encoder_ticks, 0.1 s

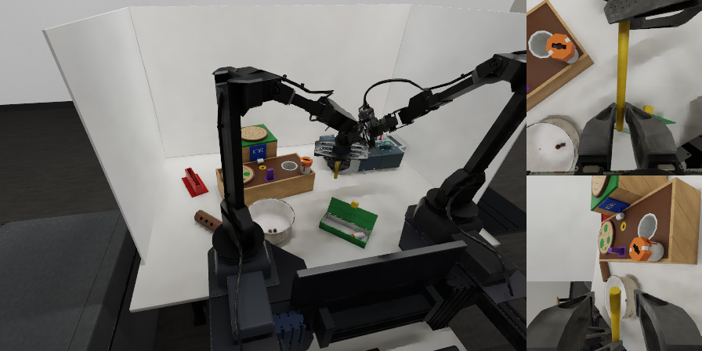R joints 1 -5 47 78 62 -51, 297 -101 236, 19 87 -45, 13 -47 -87, 41. L joints -68 1 27 22 44 -53, 205 -50 204, 37 -21 -90, -48 -88 1, 10. Camera -402 323 664, 79 -17 -59, -21 -98 0
2054,1993,2588,2933,2758,1472,41,1274,2059,2354,2300,2548,1440,10

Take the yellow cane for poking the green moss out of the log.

2054,2001,2589,2934,2760,1470,40,1274,2059,2354,2300,2548,1440,0
